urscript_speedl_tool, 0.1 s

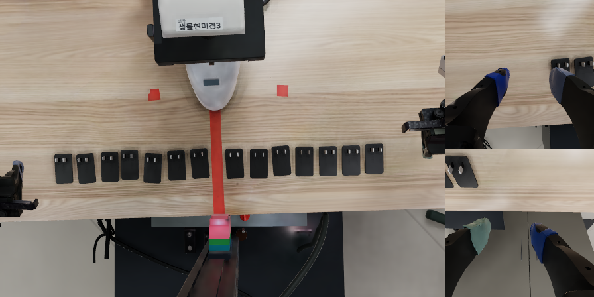R 296 618 30, 1 94 -34, 100 0 4, 40. L -350 622 9, 2 81 59, 100 2 -5, 40. Camera 714, -3 100 5, 100 3 0

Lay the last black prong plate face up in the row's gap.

speedl(in_tool([0.000, 0.000, 0.000, 0.00, 0.00, 0.00]), a=5) # right
rq_move(154) # right
speedl(in_tool([0.018, -0.040, -0.005, 0.06, -0.02, 0.14]), a=5) # left
rq_move(153) # left
